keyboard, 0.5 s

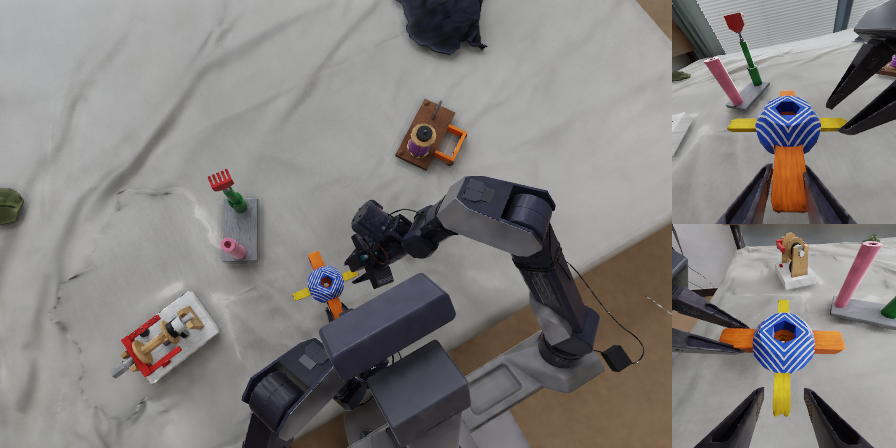R 38 977 108, -50 83 -25, -39 4 92, 39. L 2 981 25, -36 68 63, 92 13 38, 26. Camera 1070, 0 98 21, 100 0 0

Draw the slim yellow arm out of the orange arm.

R> a7 f12 s3 k1 q1 x4 L> x26
